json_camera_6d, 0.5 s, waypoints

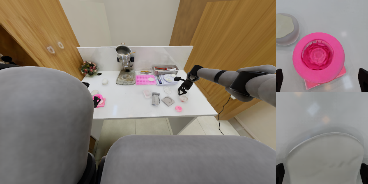R 387 -4 732, -9 65 75, 67 -52 53, 89. L -304 49 564, 14 -5 99, 98 15 -14, 88. Base. Camera 534, 0 -70 -72
{"right": {"position": [0.387, -0.004, 0.732], "rotation": [-0.734, -0.553, 0.395, 0.674, -0.518, 0.528], "gripper": 0.089}, "left": {"position": [-0.304, 0.049, 0.564], "rotation": [0.138, -0.988, -0.067, 0.980, 0.146, -0.135], "gripper": 0.088}, "base": [0.000, 0.000, 0.000]}

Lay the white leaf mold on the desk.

{"right": {"position": [0.387, -0.006, 0.734], "rotation": [-0.735, -0.553, 0.392, 0.673, -0.528, 0.518], "gripper": 0.090}, "left": {"position": [-0.312, 0.041, 0.525], "rotation": [0.127, -0.983, -0.135, 0.980, 0.145, -0.133], "gripper": 0.090}, "base": [0.000, 0.000, 0.000]}
